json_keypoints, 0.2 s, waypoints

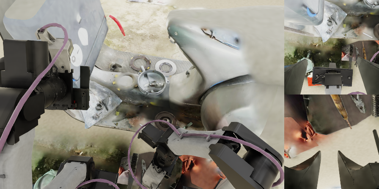R 129 -45 -26, -12 3 -99, 34 94 -1, 29. L 144 245 349, 71 7 -70, 10 -100 0, 87. Camera -116 6 811, 54 10 -84, 18 -98 0
{"right": {"points": [143.3, -48.9, 92.6, 120.1, -68.5, -26.1, 136.9, -22.3, -26.8]}, "left": {"points": [59.6, 236.5, 434.0, 149.7, 191.5, 349.6, 139.1, 297.9, 349.4]}}

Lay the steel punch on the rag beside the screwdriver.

{"right": {"points": [172.7, -78.3, 146.2, 157.8, -92.5, 25.9, 180.2, -53.4, 26.9]}, "left": {"points": [59.6, 235.1, 433.5, 149.5, 190.7, 348.5, 138.6, 297.1, 348.8]}}
